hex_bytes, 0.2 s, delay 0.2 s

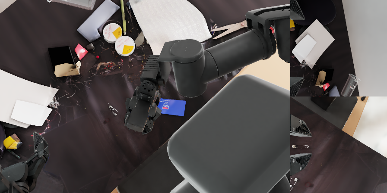R -28 987 83, -17 87 -47, -94 0 34, 38. L -326 823 40, -28 60 75, 92 -4 38, 108. Camera 1028, 0 98 18, 100 0 0

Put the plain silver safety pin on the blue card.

7D581183A8028017F7B9C800800800800800800000
